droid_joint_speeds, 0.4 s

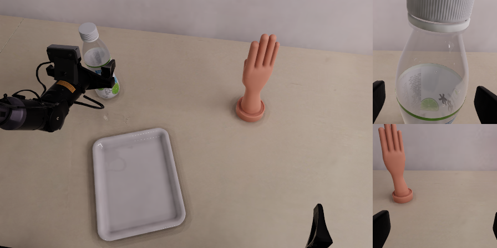R joints 3 1 0 3 16 -4, 176 -295 201, 98 6 -17, 5 -100 -1, 100. L joints -7 107 -44 -2 -43 2, 483 270 136, 96 -7 -27, -7 -100 1, 91. Camera -8 -58 694, 53 10 -84, 19 -98 0

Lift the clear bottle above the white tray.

[0.00, 0.00, 0.00, 0.00, 0.00, 0.00, 0.00, 0.00, 0.09, -0.12, 0.00, 0.03, 0.00, 0.10]
